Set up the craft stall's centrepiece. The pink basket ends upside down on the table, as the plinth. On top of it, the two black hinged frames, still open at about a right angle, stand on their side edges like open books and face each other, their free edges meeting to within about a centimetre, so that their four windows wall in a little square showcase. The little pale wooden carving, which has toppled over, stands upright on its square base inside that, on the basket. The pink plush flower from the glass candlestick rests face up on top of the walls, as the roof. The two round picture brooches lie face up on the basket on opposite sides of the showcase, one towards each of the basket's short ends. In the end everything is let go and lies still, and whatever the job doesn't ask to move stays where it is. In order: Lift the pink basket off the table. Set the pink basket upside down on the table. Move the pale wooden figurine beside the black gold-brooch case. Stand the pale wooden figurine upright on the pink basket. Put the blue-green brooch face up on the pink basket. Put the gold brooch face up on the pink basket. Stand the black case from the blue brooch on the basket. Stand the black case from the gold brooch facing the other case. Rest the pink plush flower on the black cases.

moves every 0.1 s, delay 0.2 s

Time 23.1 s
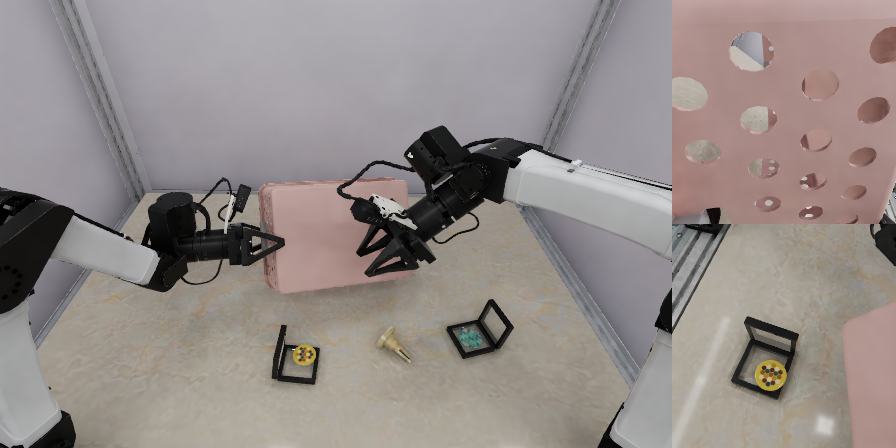C540 R511607354424563483475497597043 L474622384596510525525437427078

L489509497439497484490
L477517496463501489490
L468527495481503494490
L462535493489503497490
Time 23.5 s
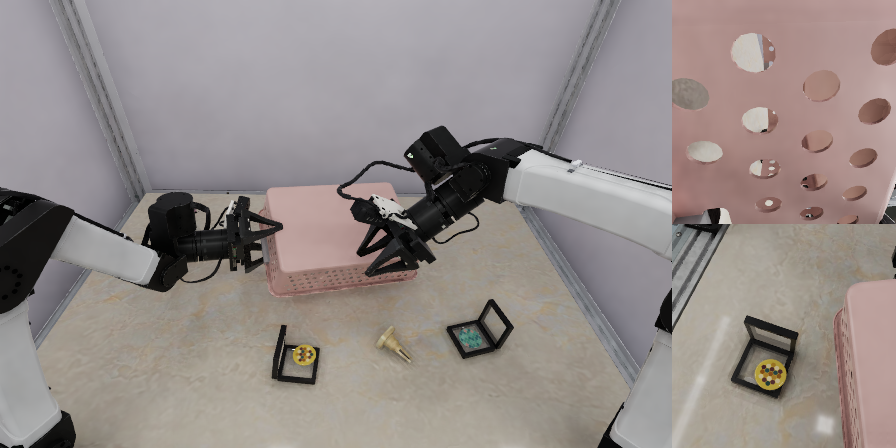C540 R511607354424563483475497597043 L474622384596509525514402484078

L463538490492504498490
L477525487496505498490
R498506514500506498476 L478524486497505498490
R496512527500512496476 L477526486497503499490
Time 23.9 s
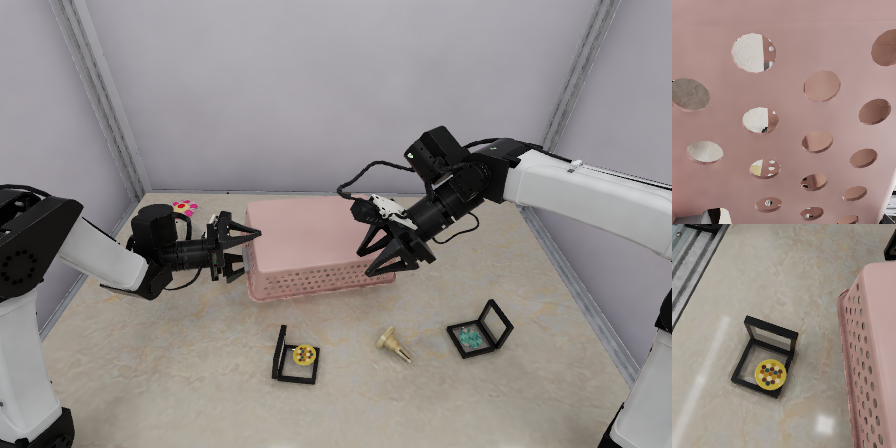C540 R511607354424563483475497597043 L462631386596510527511401497078

R495515536501515495484 L473529487497502499490
R492519546501518495500 L479534488496502499490
R492518552502519495500 L488533488497503499490
R491513552503519496500 L497528487498504499490
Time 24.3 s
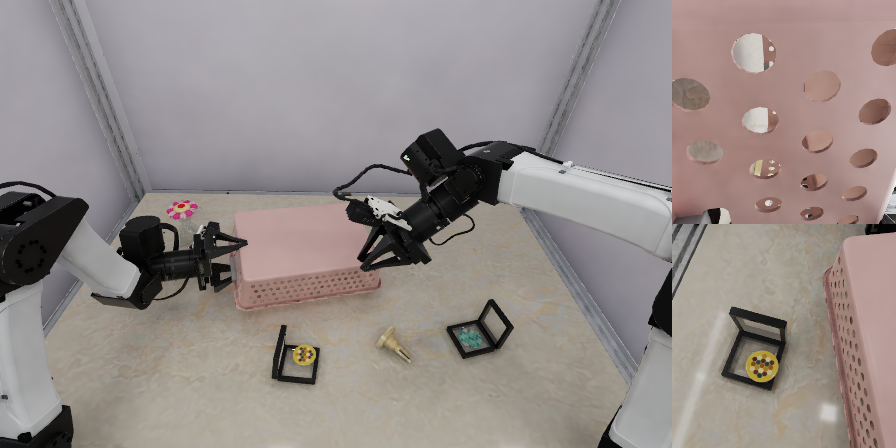C540 R510611358426566487482500598020 L455638386595509529510400499078

R491510555505520497500 L501521486498505499490
R494510557505521498500 L501515486498505500490
R495510557505521499500 L501511486498505500490
R496513559504521499500 L501509487498504500490
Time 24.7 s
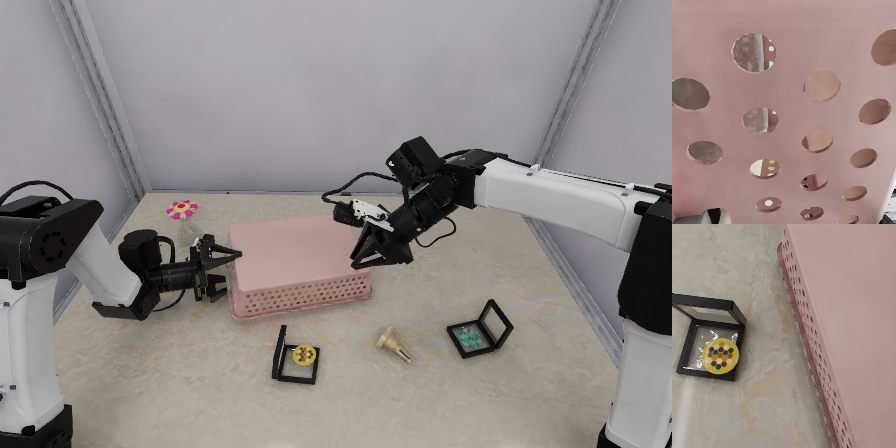C540 R508619367431572496497503600020 L452645386595510530510400501078

R497514560504522499500 L501509487497504499490
R497513558504521499500 L502509487497504499490
R498505546505516500500 L501508487497504499490
R499502542506514501500 L501508487496504500490
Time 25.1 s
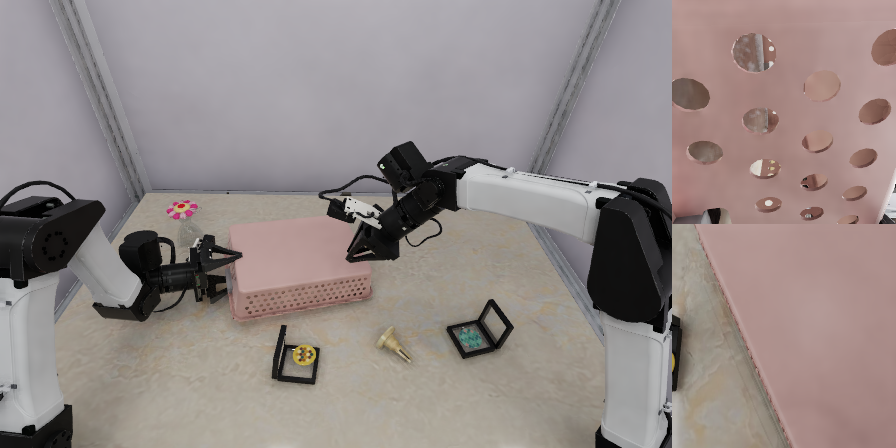C540 R507627379435575507515504599020 L452646386595510530510400500078

R500499539506513501500 L501507487496504500490
R499499539506512502500 L501507488496504500490
R500500538506512502500 L501506490497503500490
R501500534505510502500 L500505494497502500490
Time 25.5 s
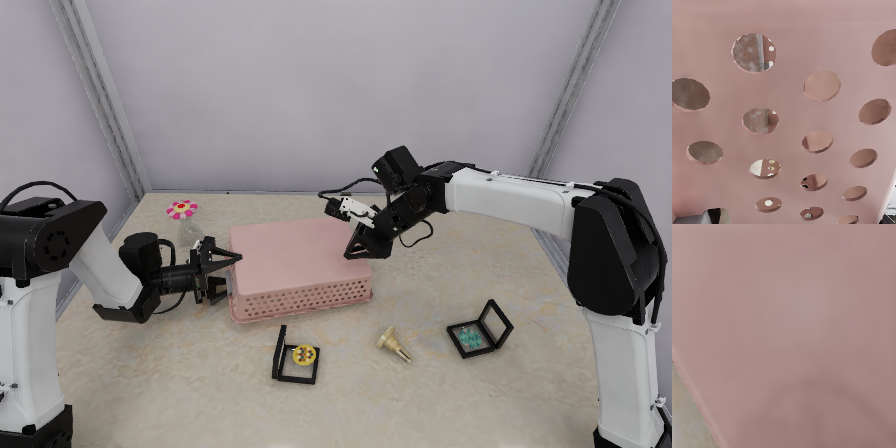C540 R507632386438577514526504596020 L452646385595509529510400500078

R501497531505509502500 L500505496
R500495530506508502500 L500504498
R500494529506507502500 L500504499
R500493526506506502500 L500504500
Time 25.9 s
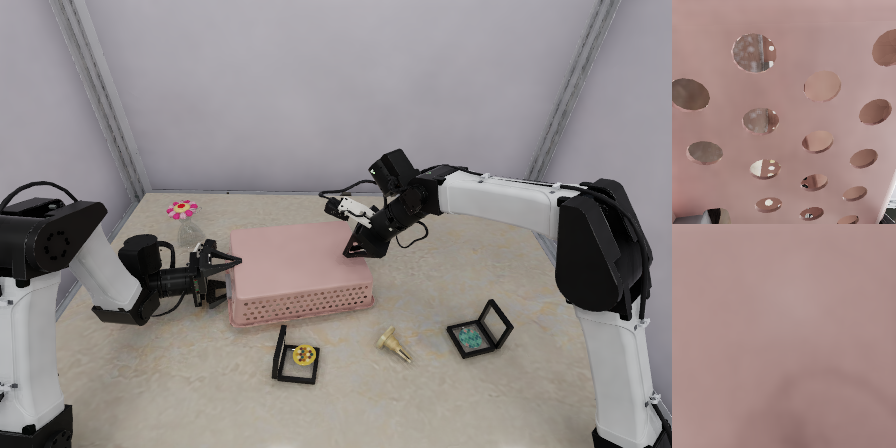C540 R507635391441578518533504594020 L452647383596509526509400501078

R500494526506506502500 L500504500
R500495525505506502500 L500504500
R500494524506505503500 L499503500
R500492523506504503500 L499503500
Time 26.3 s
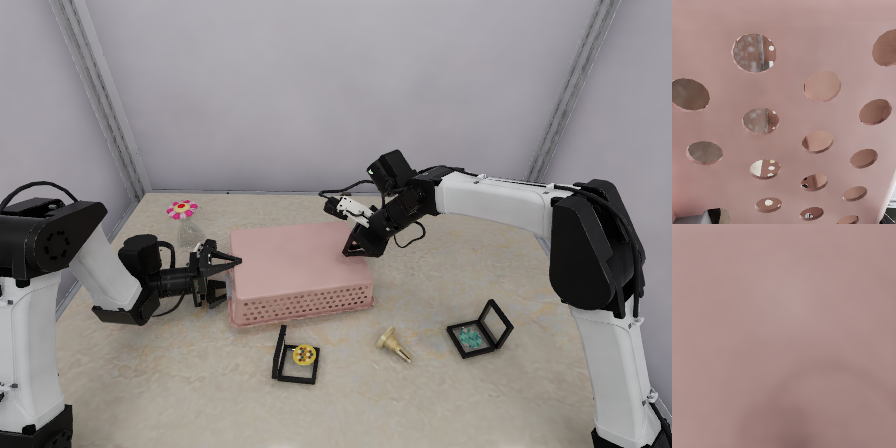C540 R507636393442579520536503593020 L452647383596509526509400501078

R501490521506503503500 L500503500
R502491519505503503500 L500503500
R501491519505503503500 L500503500
R501491519505503503500 L499503500
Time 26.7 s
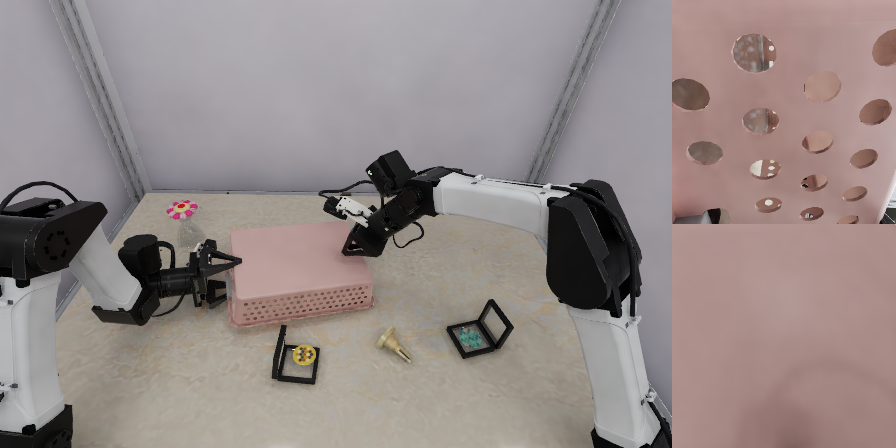C540 R507637394442579521537503593020 L452647383596509526509400501078

R500491517505503502500 L500503500
R500493512504502502500 L500503500
R499496505 L500503500
L499502500
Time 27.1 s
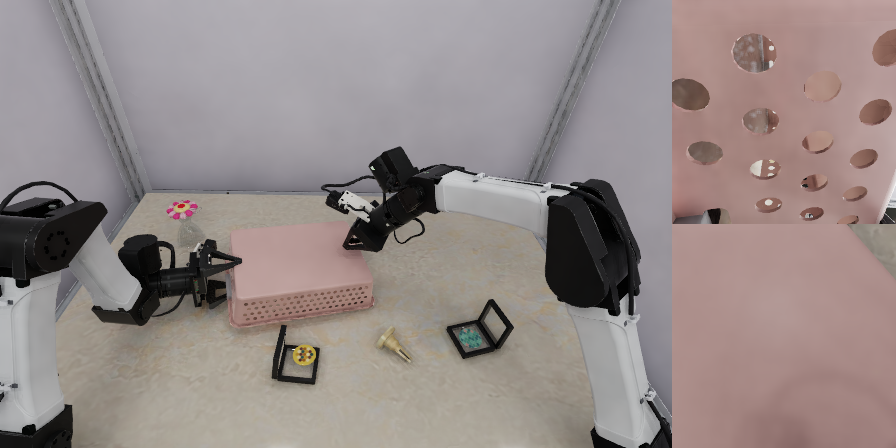C540 R507635398441577525539501592020 L452647383596509526509400501078

L499502500
R500501498 L500502500
R500501498 L500502500
R501501498
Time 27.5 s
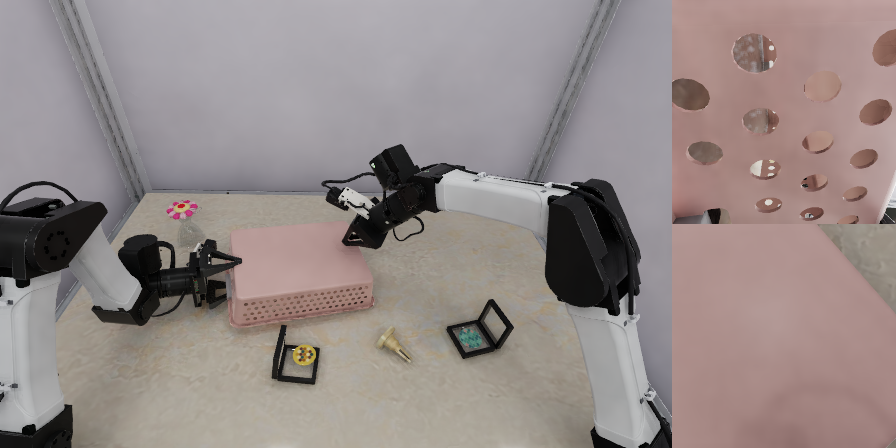C540 R507635399441576527540499592020 L452647383596509526509400501078

R501501498 L499502500
R501501498
R501501498
R501502498
R501501498
R501501498
R500501498
R501501498
R501501498
R501501498
R501501498
R501501498
R503508501
R507514505501499500500
R506517506
R505515508
R501509507502499502500
R498507504
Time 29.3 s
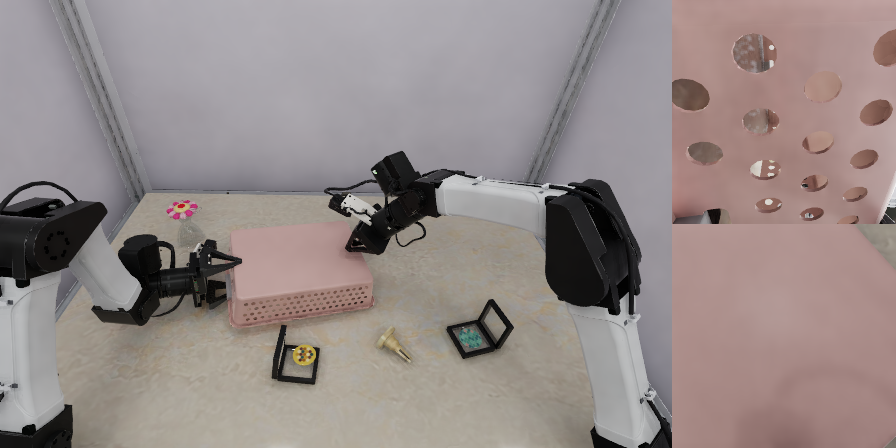C540 R509639399442578525541501591020 L452647383596509526509400501078

R497506503 L500501500500500500519
R497505502 L500501500500500500519
R498503502 L500501501500499500515
R498503501 L500497504
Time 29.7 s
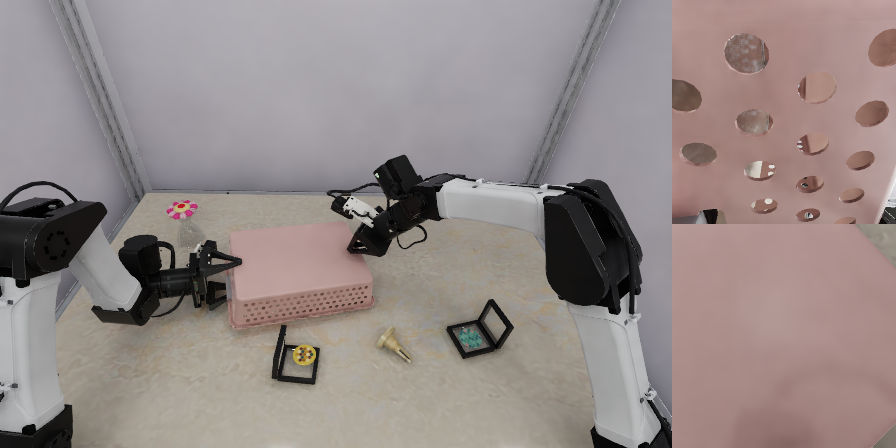C540 R510640400442577526541500591020 L452648382596509525509400503088

R498502502 L500497505
R498502502 L500497505
R498502502 L498505502499499504500
R498503502 L496513499496499507500
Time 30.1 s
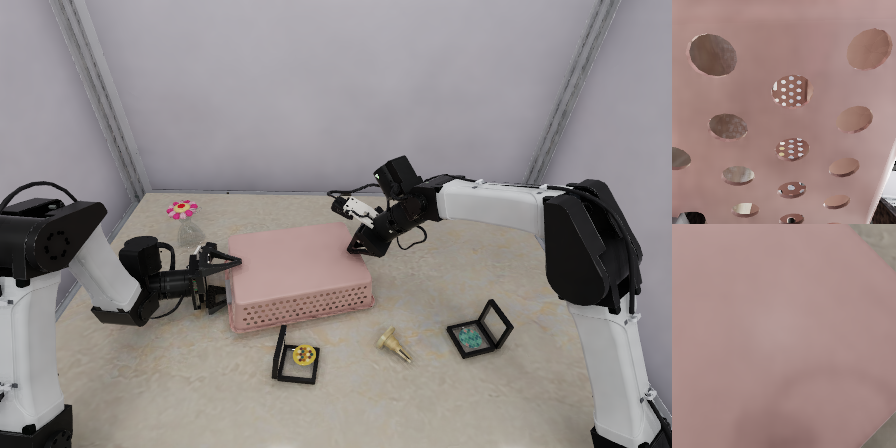C540 R510641400442577527541500591020 L452648382597510524509400503094

R499504501 L491516496494499511500
R499505501 L488518493492499514500
R500504500 L481511493494499511500
R500504499 L473502495497499508500
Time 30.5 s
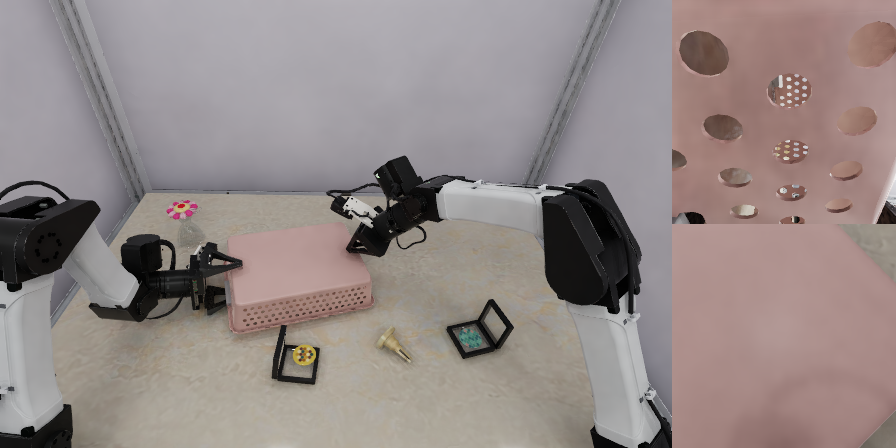C540 R509641400440576527540499592020 L452649381596515523514401503095

R501504499 L467499497499498505500
R501504499 L465496499501498503500
R501503499 L472495504502497502500
R501503499 L480494508502496502500
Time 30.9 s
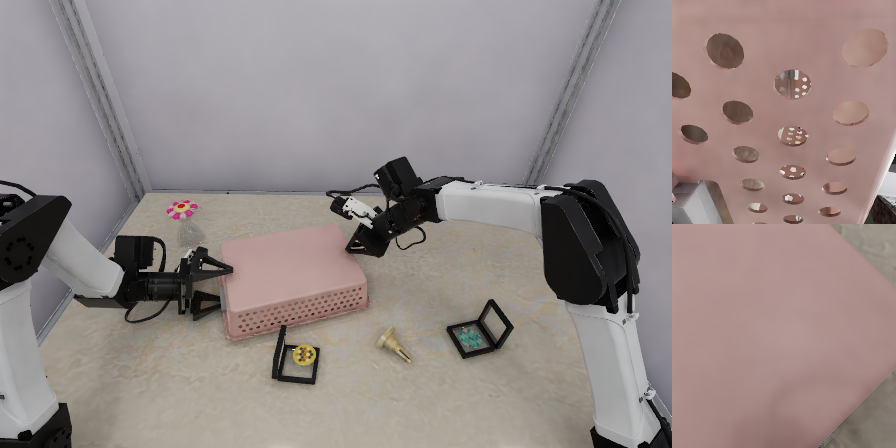C540 R509641400440575526539499592020 L446650377595522521521402506095

R502503499 L488494511502496502500
R502503499 L492494512502496502500
R502502499 L493494513502496502500
R502502499 L493494513502496502500
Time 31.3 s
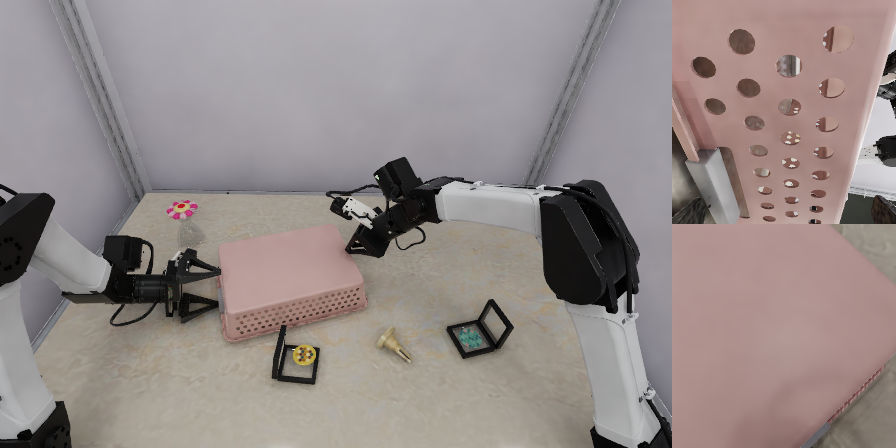C540 R509641400440575526539500592020 L441650376595522521521402506096

R502502499 L493494513502495502500
R502502499 L493494513502495502500
R502495499 L493494513502495502500
R502489499 L493494513502495502500
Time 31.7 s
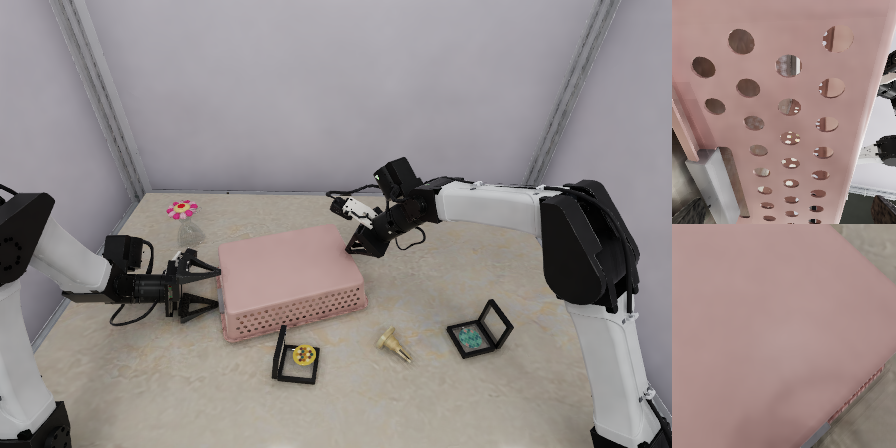C540 R509641400440575526539500592020 L441650376595522520521402506096

R502485499 L493494513502495502500
R502482499 L493494513502495502500
R502479499 L493494513502495502500
R501476500 L493494513502495502500
R500473501 L493494513502495502500
R498470503 L493494513502495502500
R497467505503500501500 L493494513502495502500
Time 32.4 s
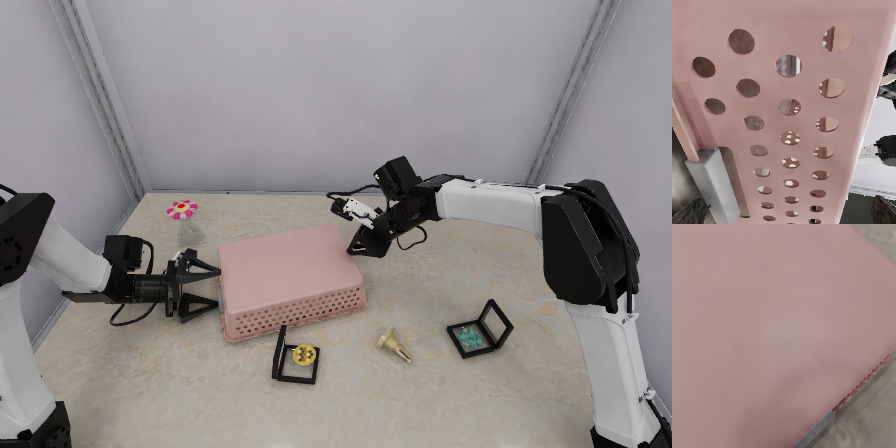C540 R510641399442578524540502592020 L441650376595522520521402506096

R496468506504500502500 L493494513502495502500
R496470506505500502500 L493494513502495502500
R497477504504500502500 L493494513502495502500
R497479504504500502500 L493494513502495502500
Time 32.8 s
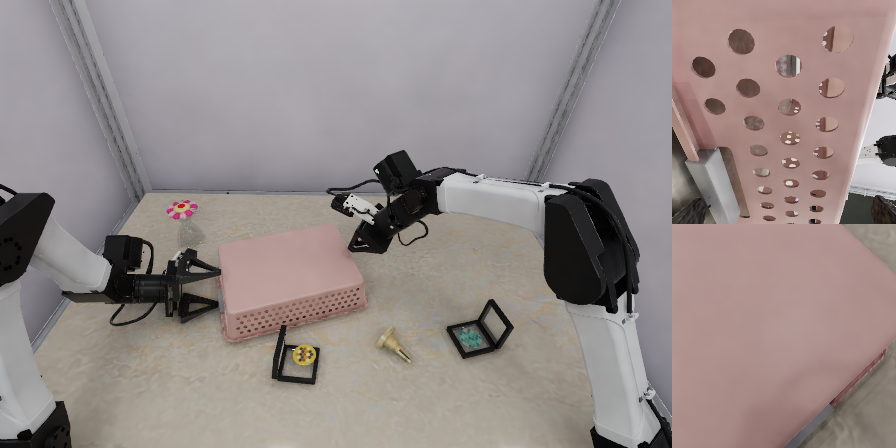C540 R510639399443578523540502592020 L441650376595522520521402506096

R496478504504500503500 L493494513502495502500
R495477505504500503500 L493494513502495502500
R495478505504500503500 L493494513502495502500
R496480504504500503500 L493494513502495502500
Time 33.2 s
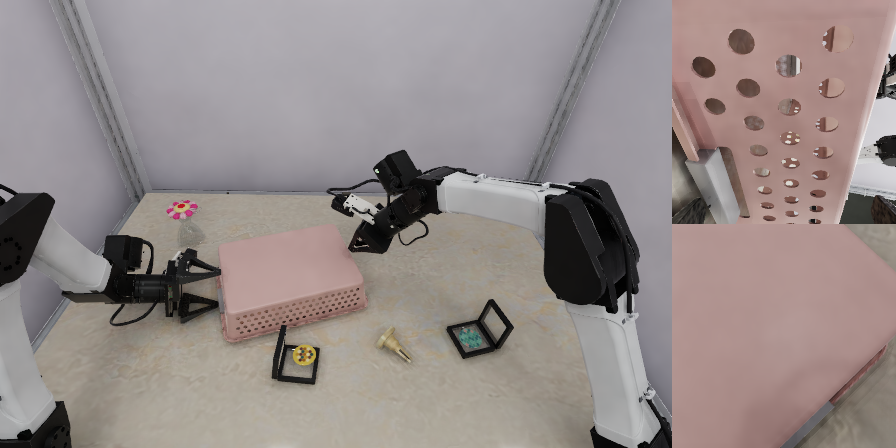C540 R510639399443579523540502592020 L441650376595522520521402506096

R498487502503500502500 L493494513502495502500
R500492500 L493494513502495502500
R500492500 L493494513502495502500
R500492500 L493494513502495502500
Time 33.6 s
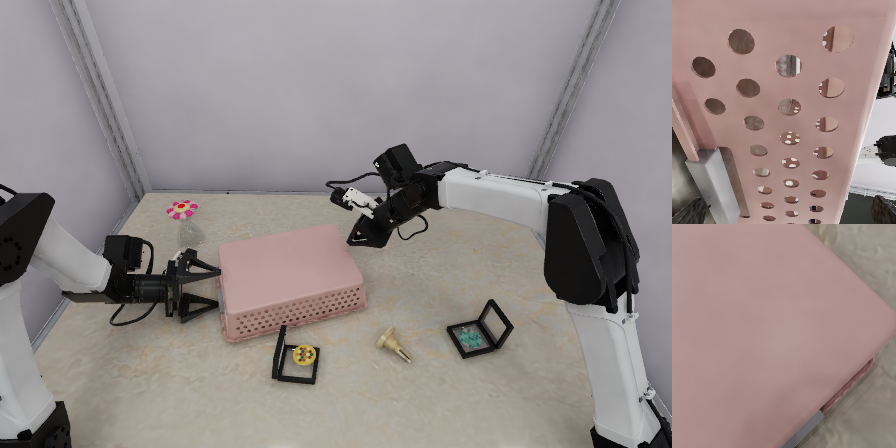C540 R510635400442577525540500592020 L441650376595522520521402506096

R500494500 L493494513502495502500
R500497500 L493494513502495502500
L493494513502495502500
R500503500 L493494513502495502500
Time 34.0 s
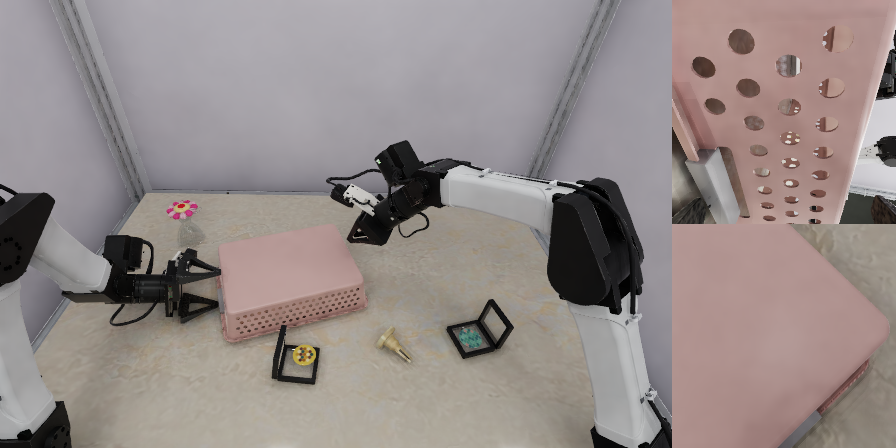C540 R510633400441576526540499592020 L441650376595522520521402506096

R500504500 L493494513502495502500
R500504500 L493494513502495502500
R500504500 L493494513502495502500
R500504500 L493494513502495502500
R500504500 L493494513502495502500
R500504500 L493494513502495502500
R500504500 L493494513502495502500
R500504500 L493494513502495502500
R500504500 L493494513502495502500
R500503500 L493494513502495502500
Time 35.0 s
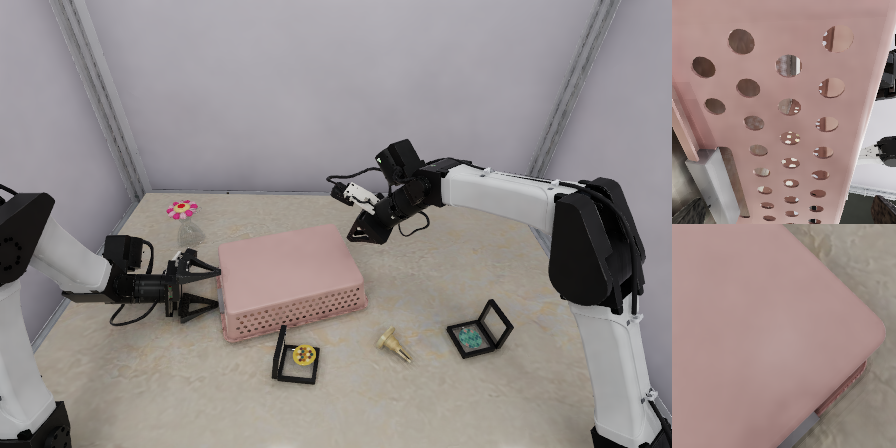C540 R509632400441576527540499592020 L441650376595522520521402506096

R501503500 L493494513502495502500
R508506486495505496526 L488494507501497501500
R515508473491509493526 L483495501500498501500
R517506470490510493517 L482495499
R517495464492511493500 L480489498498498501500
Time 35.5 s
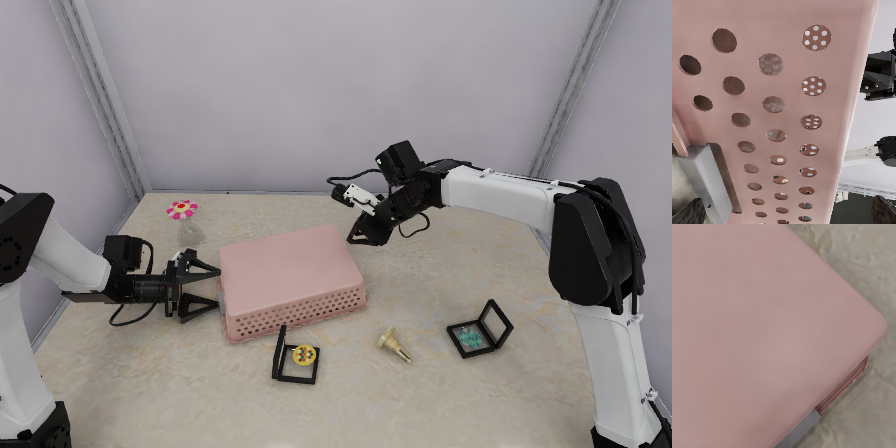C540 R511635399443578526542500591036 L440650375596521520521402506096

R516489460493511494500 L480484497497498502500
R520493453491512492500 L478479496496498502500
R516496464493509494500 L484479500
R516500464493509493500 L488475507505499504500
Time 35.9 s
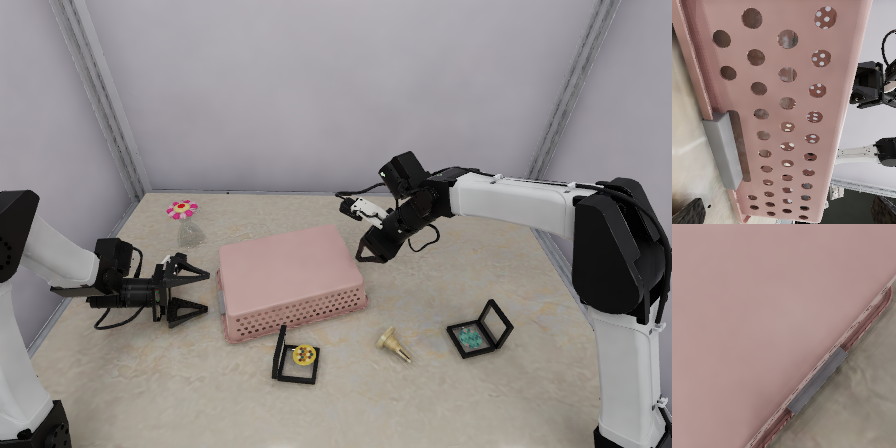C540 R516636390451583525550504586045 L435650372595522520521403510096

R518505462493510492500 L491471514511500507500
R521508454492511491500 L490467521516500510500
R517503460493509492500 L490466526518500509500
R517502461495509493500 L495469525520501510500
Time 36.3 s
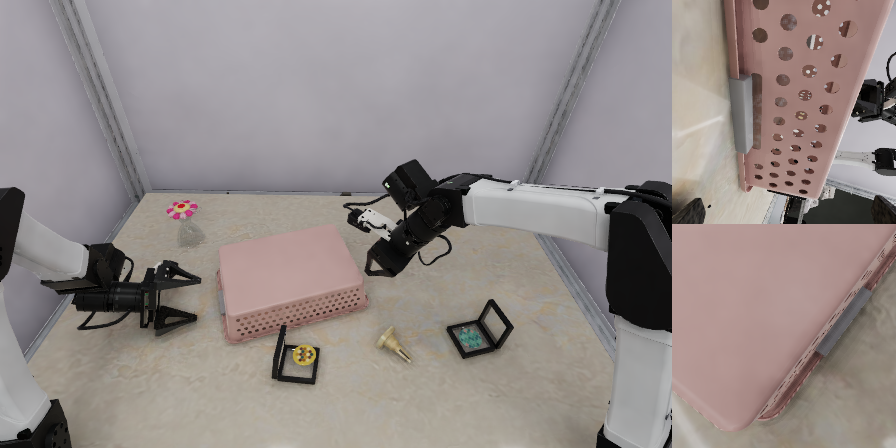C540 R521637380458588524557505582045 L432649368595527518524405519096

R518504462496509493500 L501474522520502512500
R522511455495509491500 L505476521521503514500
R516508463496508493500 L505475522521503512500
R514507467497507494500 L506475521519503508500
